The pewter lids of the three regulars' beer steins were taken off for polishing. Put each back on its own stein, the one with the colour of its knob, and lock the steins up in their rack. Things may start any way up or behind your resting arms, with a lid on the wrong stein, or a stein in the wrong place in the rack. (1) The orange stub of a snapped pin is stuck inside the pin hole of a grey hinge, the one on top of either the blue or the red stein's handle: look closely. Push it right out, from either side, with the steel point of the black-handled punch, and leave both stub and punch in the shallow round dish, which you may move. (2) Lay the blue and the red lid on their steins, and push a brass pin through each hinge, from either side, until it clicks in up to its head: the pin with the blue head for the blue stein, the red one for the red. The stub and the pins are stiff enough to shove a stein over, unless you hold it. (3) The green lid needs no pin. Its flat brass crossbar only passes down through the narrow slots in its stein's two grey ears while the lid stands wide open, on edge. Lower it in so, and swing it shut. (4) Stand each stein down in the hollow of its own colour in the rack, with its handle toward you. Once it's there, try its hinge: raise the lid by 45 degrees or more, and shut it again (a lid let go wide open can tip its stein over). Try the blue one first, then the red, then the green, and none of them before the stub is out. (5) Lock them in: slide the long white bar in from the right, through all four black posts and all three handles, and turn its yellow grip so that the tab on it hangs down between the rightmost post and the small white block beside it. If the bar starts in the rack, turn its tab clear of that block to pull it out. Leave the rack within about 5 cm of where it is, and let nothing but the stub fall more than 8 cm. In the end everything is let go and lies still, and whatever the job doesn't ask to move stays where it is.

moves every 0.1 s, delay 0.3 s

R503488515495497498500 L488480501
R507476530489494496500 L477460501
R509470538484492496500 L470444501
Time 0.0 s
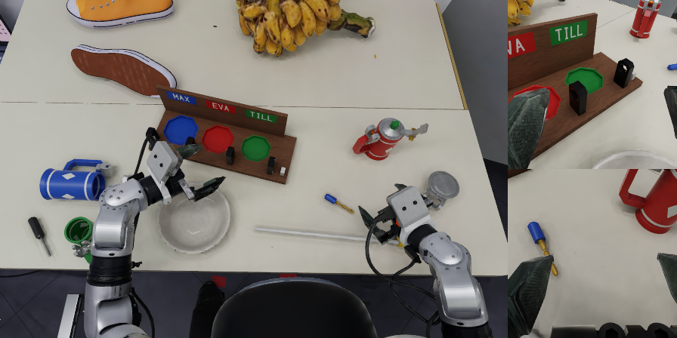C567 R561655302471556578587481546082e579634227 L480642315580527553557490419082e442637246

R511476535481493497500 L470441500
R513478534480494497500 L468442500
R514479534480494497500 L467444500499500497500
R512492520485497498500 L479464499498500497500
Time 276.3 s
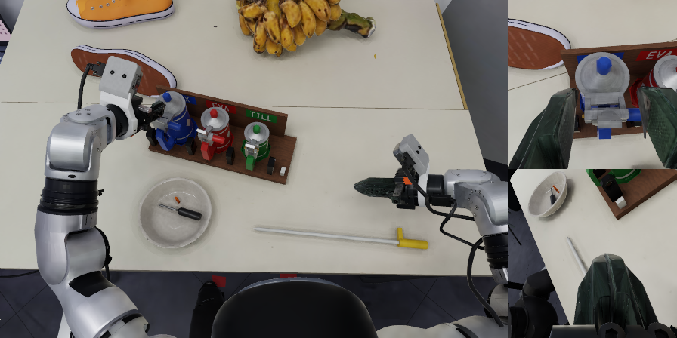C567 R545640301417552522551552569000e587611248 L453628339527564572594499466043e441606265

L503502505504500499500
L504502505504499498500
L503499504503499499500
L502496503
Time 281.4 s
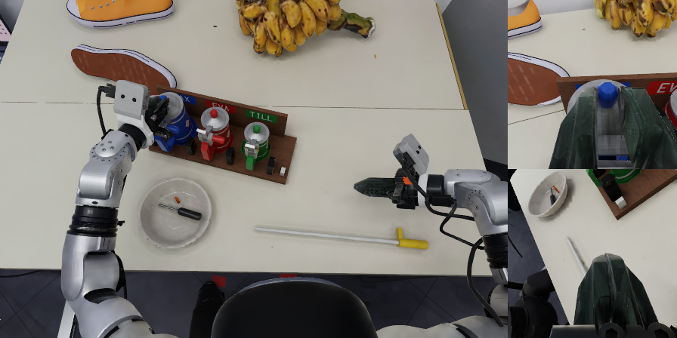C567 R545640301417552522551552569000e587611248 L455634345530529591595499469015e440624258

L498483492524501492490
L497487495516501495490
L497489494515500495490
L497490493516500495490
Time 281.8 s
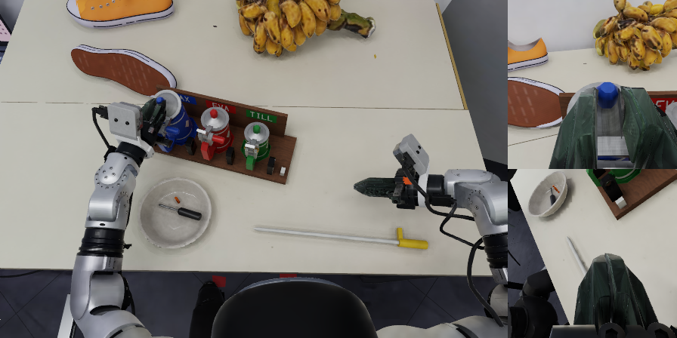C567 R545640301417552522551552569000e587611248 L454631343531504595595498469015e441631253

L497490493516500495490
L495491493516500495490
L495492492518500495490
L496493492516500496490
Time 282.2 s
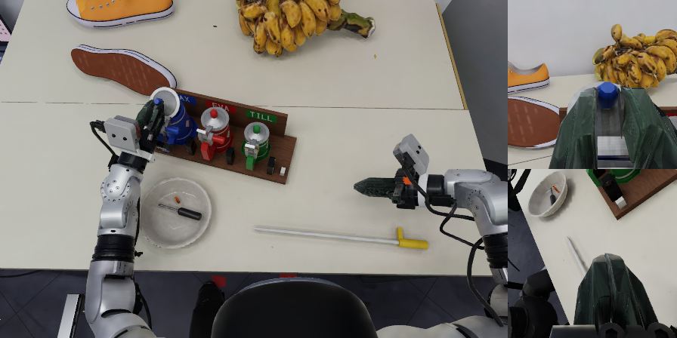C567 R545640301417552522551552569000e587611248 L454629341530483594595498469015e445636252

L497495495509500498490
L499496497504501500490
L500496499
L500496500
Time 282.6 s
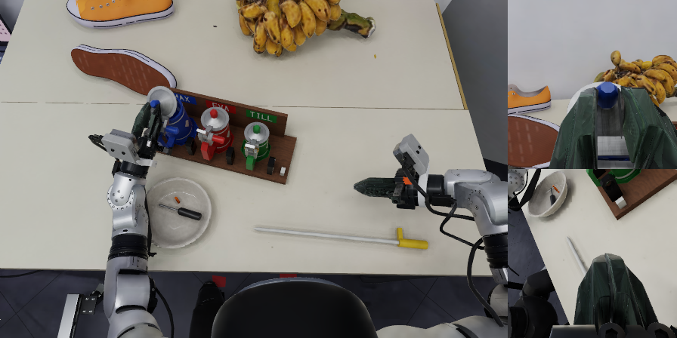C567 R545640301417552522551552569000e587611248 L452628339529467590595498469015e449638253

L501496500
L501496499
L501496499
L501497499
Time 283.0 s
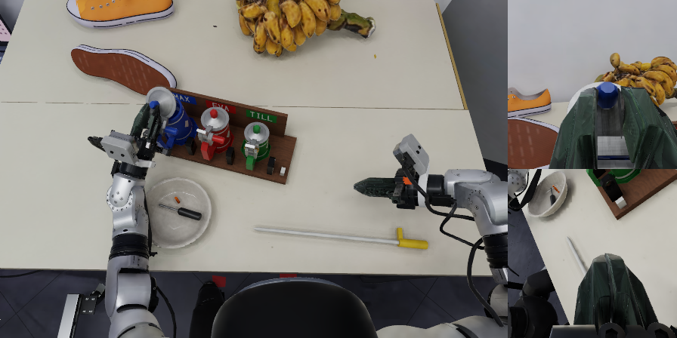C567 R545640301417552522551552569000e587611248 L452628339529466589595499468015e449638254

L500497500
L499497500
L499498500
L499498500
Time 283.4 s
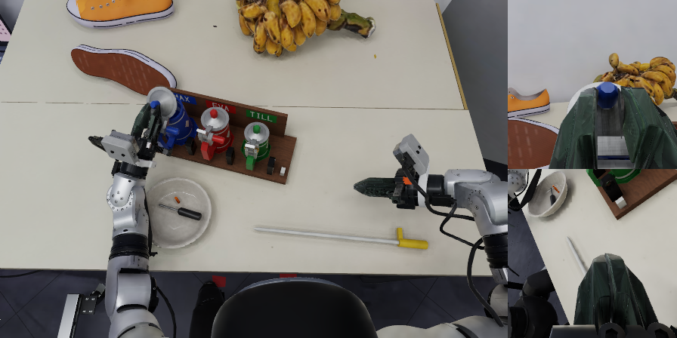C567 R545640301417552522551552569000e587611248 L453628339530466589595499468015e449638254

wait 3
L500498500504500499490
L500497499508500497490
L498497499510499496490
L497498498510499496490
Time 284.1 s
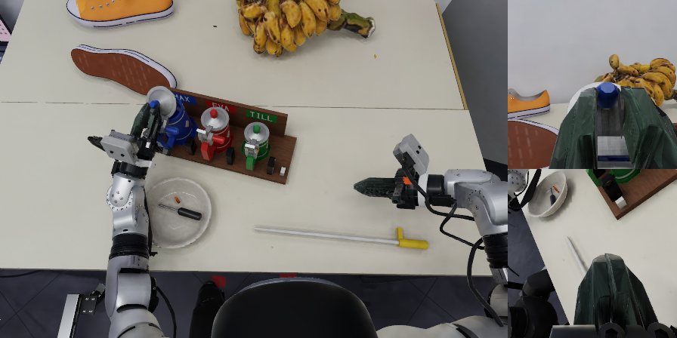C567 R545640301417552522551552569000e587611248 L453627339530465589595499468015e450638254

L497498498511499496490
L498498496509498496490
L497503496504497498490
L500505496e504495505
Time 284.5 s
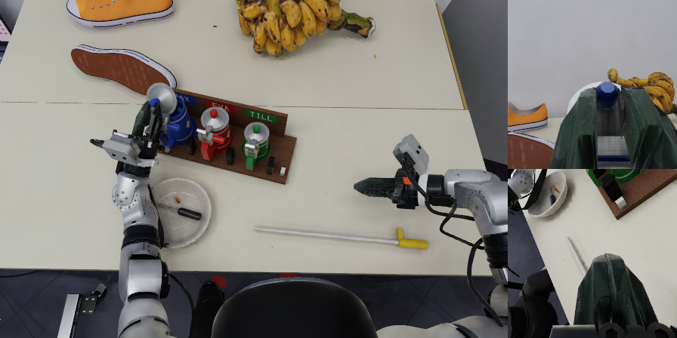C567 R545640301417552522551552569000e587611248 L453625339529451583594499466015e455636260

L503503500e503495505
L505503501e502496504
L504503501
L504503500
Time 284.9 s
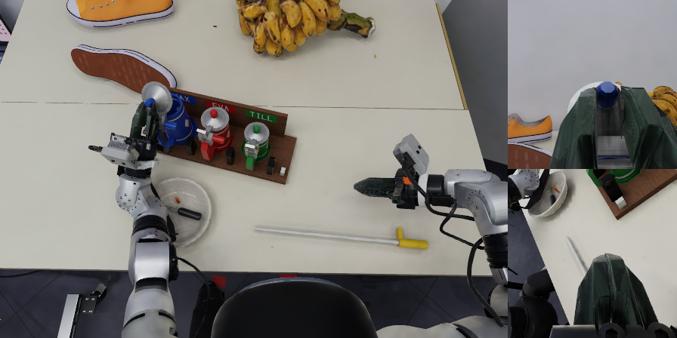C567 R545640301417552522551552569000e587611248 L451625337524447581595498470015e458633265

L503503500
L504502500
L502502501
hold
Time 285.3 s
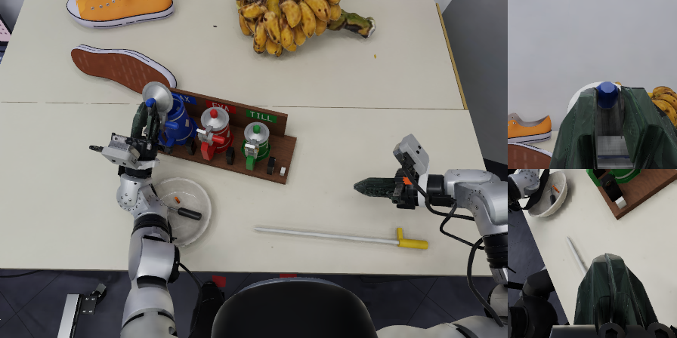C567 R545640301417552522551552569000e587611248 L452625338524447581595498470015e459632266

hold
L499502500
hold
hold
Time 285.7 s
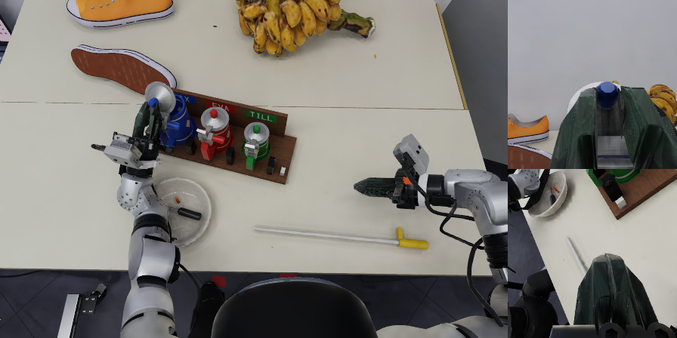C567 R545640301417552522551552569000e587611248 L453625338526447581595499469015e459632266

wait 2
L501505505494501503490
L501503504492500503490
L503505506486500504490e461511468
L517501507484504506490
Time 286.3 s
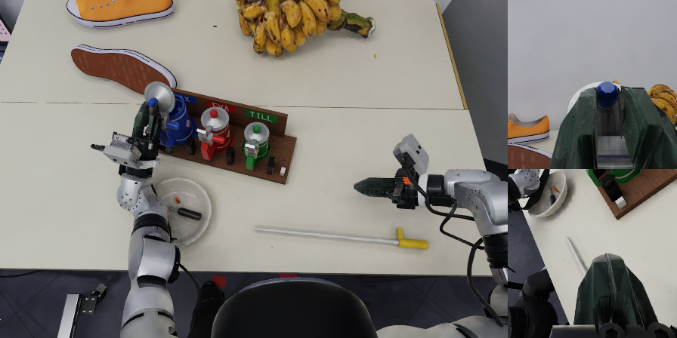C567 R545640301417552522551552569000e587611248 L452625338526448581595499469015e456633264

L520500512482503506490
L515501510481502507490
L511501509481501507490
L508502509481501506490
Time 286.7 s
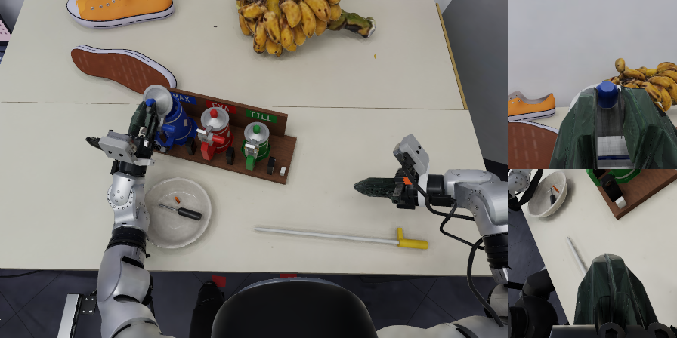C567 R545640301417552522551552569000e587611248 L451628340527465590595498470015e447633257

L507502509481501506490
L505503508481500505490
L504503507480500505490
L503501504488500503490
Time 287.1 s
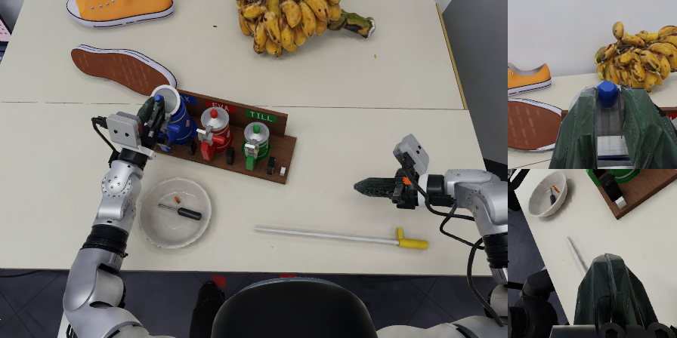C567 R545640301417552522551552569000e587611248 L454630344531495595595500469015e439626255

L502501504489500503490
L502500505488499503490
L501500504488499503490
L500500504488499503490
